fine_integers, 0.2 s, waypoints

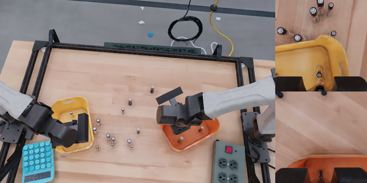R -4 -152 43, 28 17 -94, 53 -85 1, 7. L -82 253 48, 6 -32 -94, -99 -15 -1, 11. Camera -307 -7 967, 44 1 -90, 7 -100 2
-377,-15158,4296,-28991,-8400,-4955,746,-8167,25306,4811,21997,-19016,3805,1114

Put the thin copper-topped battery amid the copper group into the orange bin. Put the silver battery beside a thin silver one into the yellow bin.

-382,-15222,4279,-29010,-8332,-5026,3844,-8161,25282,4866,21815,-19081,3744,3832
